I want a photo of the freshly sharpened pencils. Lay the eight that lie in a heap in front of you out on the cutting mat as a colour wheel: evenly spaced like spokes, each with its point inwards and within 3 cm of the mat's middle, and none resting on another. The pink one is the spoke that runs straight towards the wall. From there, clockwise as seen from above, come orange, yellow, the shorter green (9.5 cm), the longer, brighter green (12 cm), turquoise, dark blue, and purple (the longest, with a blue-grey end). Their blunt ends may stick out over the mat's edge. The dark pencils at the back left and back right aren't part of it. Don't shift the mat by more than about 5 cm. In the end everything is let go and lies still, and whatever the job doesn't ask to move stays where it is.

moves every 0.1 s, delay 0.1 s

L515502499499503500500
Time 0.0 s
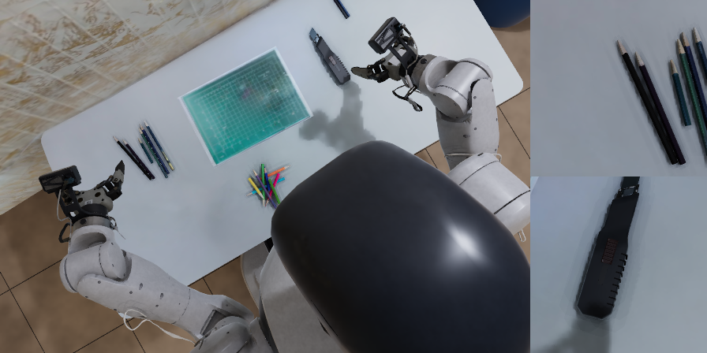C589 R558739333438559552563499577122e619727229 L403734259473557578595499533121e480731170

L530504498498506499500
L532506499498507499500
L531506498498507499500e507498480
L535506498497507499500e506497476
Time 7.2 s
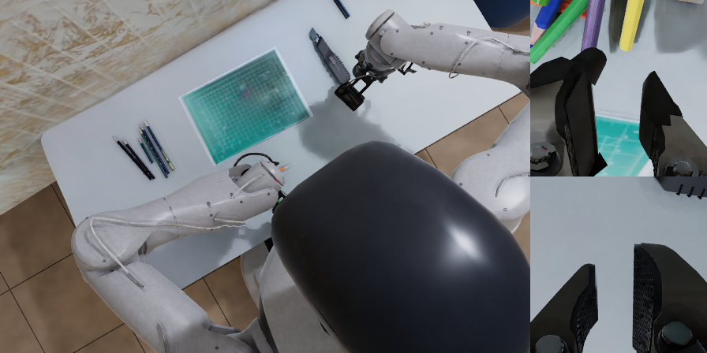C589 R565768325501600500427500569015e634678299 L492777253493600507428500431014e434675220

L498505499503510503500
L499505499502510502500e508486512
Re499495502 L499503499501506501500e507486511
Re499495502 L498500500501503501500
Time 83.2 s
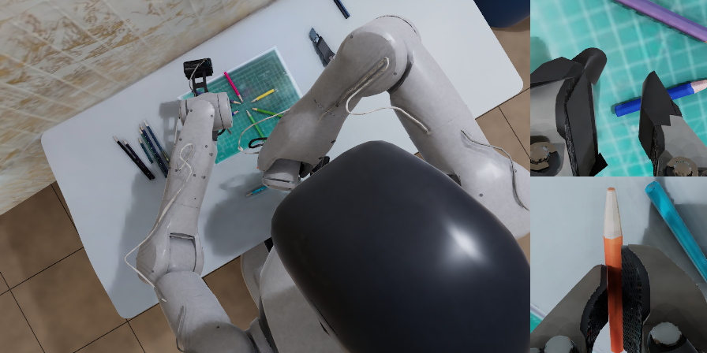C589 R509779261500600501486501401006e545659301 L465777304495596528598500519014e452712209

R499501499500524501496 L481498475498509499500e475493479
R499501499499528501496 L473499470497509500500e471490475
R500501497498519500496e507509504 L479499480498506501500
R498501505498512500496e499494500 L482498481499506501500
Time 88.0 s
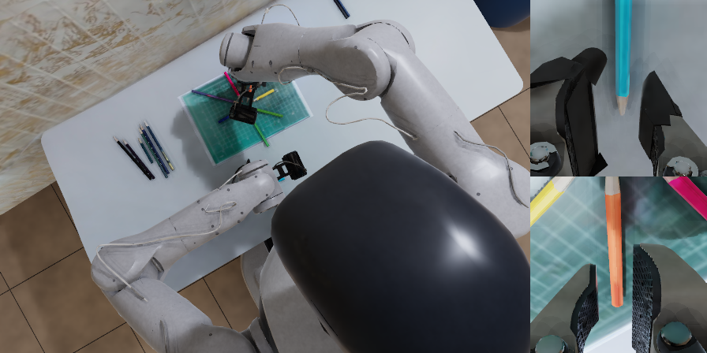C589 R488780320500600500403500524015e543663300 L500782248501600500545499411014e436698206

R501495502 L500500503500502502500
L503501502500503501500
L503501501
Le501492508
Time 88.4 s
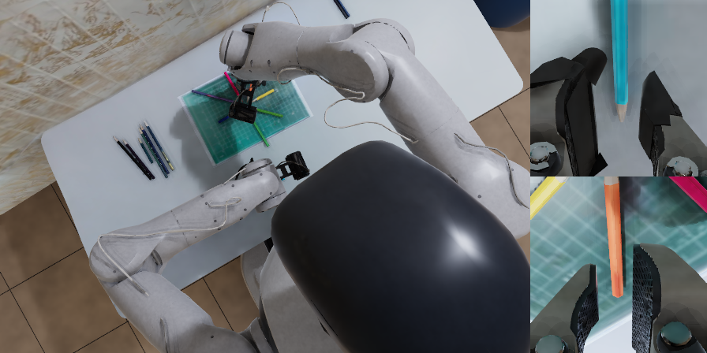C589 R488778320500600500403500525015e542660299 L501782249501600500543499410014e436694211

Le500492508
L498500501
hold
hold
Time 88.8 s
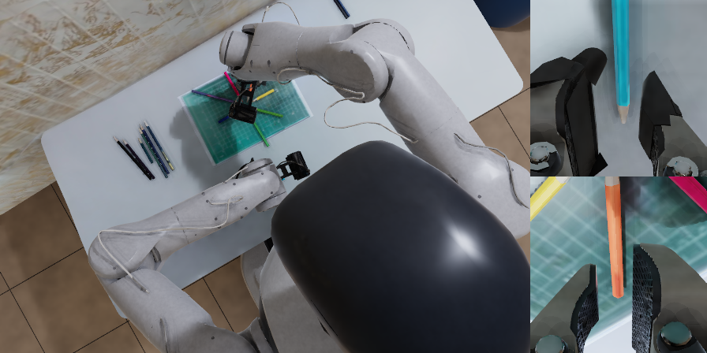C589 R488779320500600500403500525015e541660298 L501782249500600500542500409014e436692213

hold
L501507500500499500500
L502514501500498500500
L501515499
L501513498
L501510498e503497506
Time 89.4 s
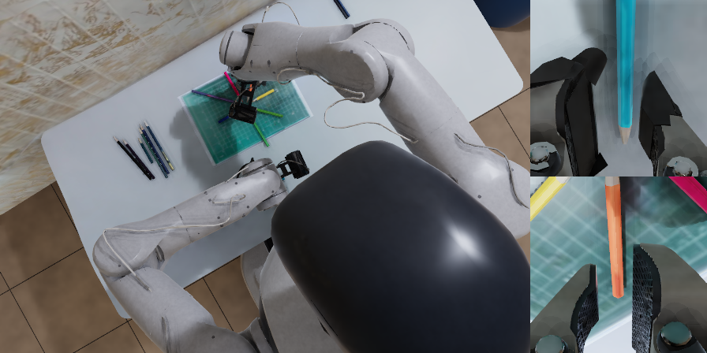C589 R488779320500600500403500525015e541660298 L501786250500600500544500410014e437694213

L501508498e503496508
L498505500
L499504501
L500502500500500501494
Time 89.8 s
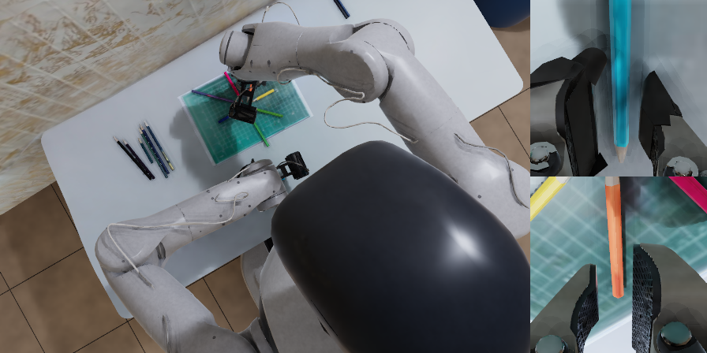C589 R488779320500600500403500525015e541660298 L501789249500600500544500410014e438693214

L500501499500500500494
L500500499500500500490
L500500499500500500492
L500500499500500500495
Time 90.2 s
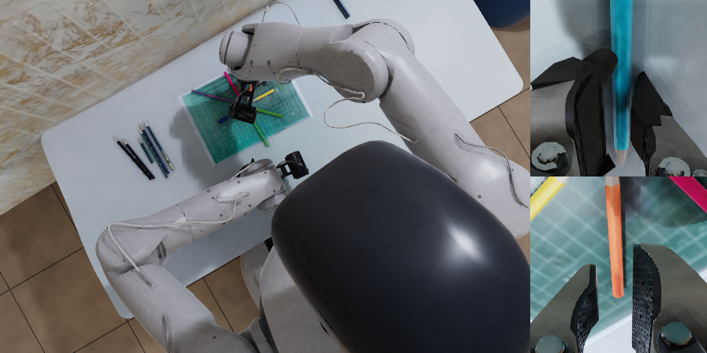C589 R488779320500600500403500525015e541660298 L501790250500600500544500410006e438693215

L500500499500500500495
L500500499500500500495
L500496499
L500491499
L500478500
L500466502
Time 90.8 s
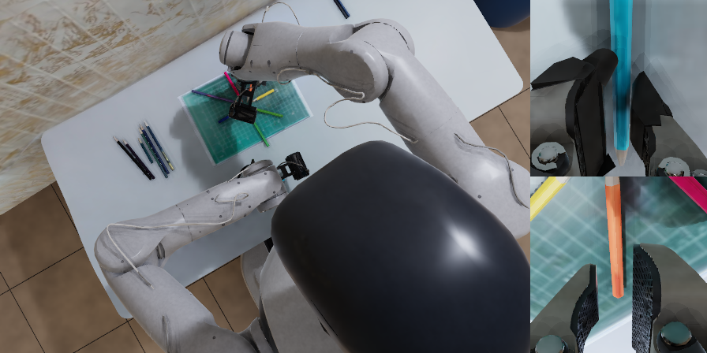C589 R488779320500600500403500525015e541660298 L501787249500600499544499410006e438692215

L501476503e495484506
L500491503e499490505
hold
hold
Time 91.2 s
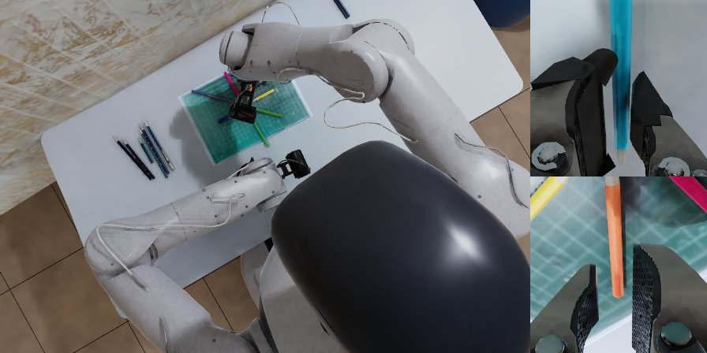C589 R488779320500600501403500525015e542660299 L501780250500600500544500410006e436688216

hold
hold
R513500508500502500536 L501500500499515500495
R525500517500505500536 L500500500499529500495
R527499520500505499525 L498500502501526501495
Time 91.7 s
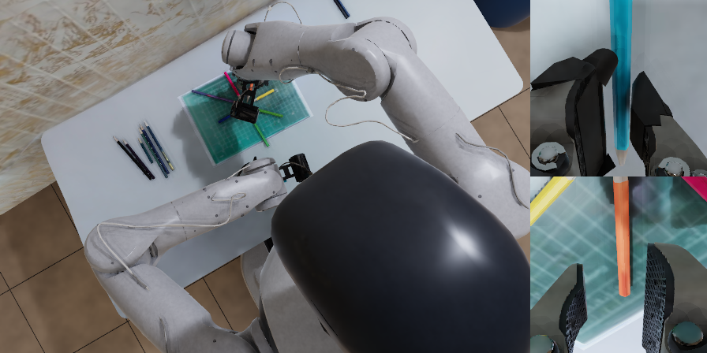C589 R491779322500600500404500526034e543660300 L502780249501600499530498405006e436686217

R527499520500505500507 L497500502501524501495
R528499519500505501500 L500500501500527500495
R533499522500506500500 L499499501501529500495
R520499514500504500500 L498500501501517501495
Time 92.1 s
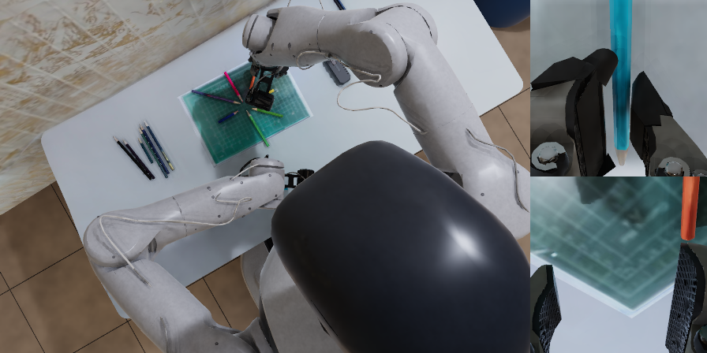C589 R502778330500600501406500533050e549657304 L502780249501600499491499400006e437682220

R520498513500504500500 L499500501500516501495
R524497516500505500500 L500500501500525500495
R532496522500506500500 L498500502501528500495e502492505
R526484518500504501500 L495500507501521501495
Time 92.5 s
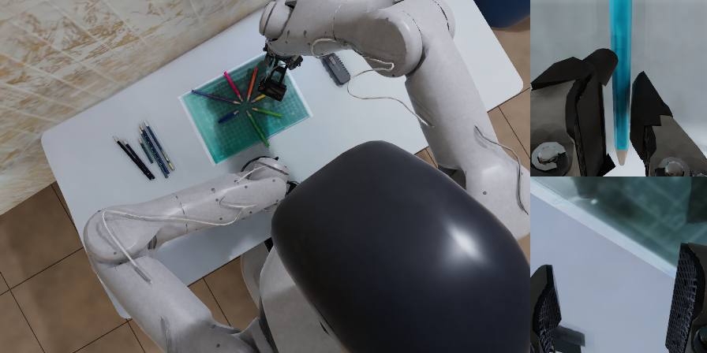C589 R512778336501600501408501539050e555654307 L501780249500600499460499408006e437679222

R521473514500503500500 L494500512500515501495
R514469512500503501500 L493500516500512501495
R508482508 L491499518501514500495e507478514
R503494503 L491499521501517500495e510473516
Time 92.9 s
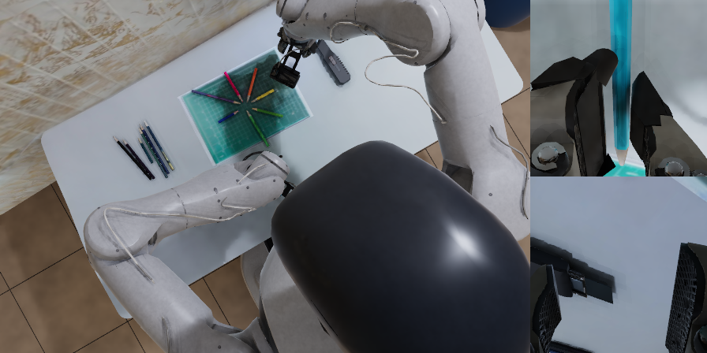C589 R519769342501600501410500543050e561648309 L500780253501600499440499420006e438676225

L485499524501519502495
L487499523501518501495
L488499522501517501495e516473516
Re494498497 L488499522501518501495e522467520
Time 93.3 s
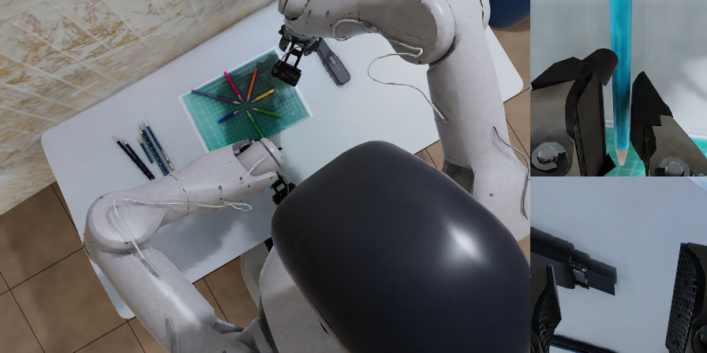C589 R519768342500600501410500543050e562647309 L496780260501600499421500439006e442667230

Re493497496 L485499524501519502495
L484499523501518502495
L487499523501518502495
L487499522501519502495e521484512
